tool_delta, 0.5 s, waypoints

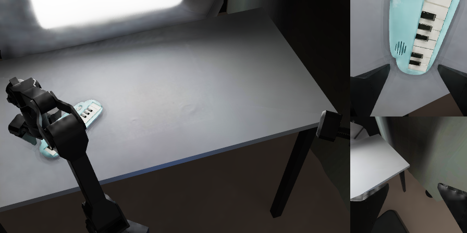R 426 806 608, 28 64 72, 94 -2 -34, 85. L -376 1057 731, 0 100 1, 93 0 -37, 86. Camera 1094, 0 78 62, 100 0 0

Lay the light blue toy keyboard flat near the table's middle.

R500500500 L500500522500500500461
